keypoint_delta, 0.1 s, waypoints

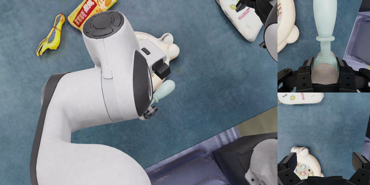R 245 643 261, -4 100 -1, 50 1 -87, 85. L 9 788 103, 20 94 -29, 62 -35 -70, 34. Camera 945, 0 98 18, 100 0 0

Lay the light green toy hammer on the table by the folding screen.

R477531503406462472466514536 L501498532569470537607458475
